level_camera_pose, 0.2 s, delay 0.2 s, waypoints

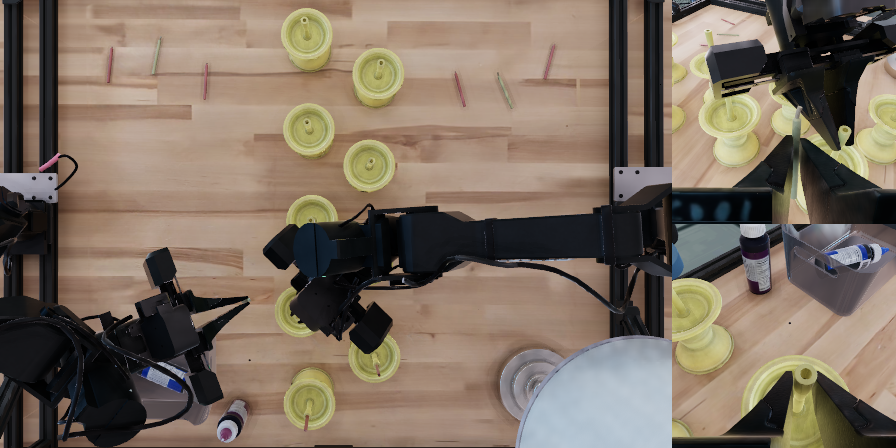R -49 741 -118, -55 61 -57, -71 0 70, 10. L -123 684 -98, 84 44 31, 37 -5 -93, 3. Camera 852, 0 100 0, 100 0 0
R488685220445561443429500570010 L469671226584544531537495407003

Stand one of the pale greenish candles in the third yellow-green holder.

R488685220445561443429501570002 L475668219595522522521509403000
